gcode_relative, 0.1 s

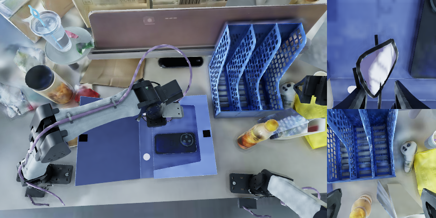R 277 -448 311, 48 -1 -88, -1 -100 1, 90. L 227 -19 74, -3 -13 -99, -98 -17 5, 30. Camera 65 -41 778, 27 1 -96, 5 -100 1

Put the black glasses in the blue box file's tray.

T2 G91 G1 X-0.9 Y-12.6 Z-13.8 A-0.8 B-0.3 C-0.5 S23.6
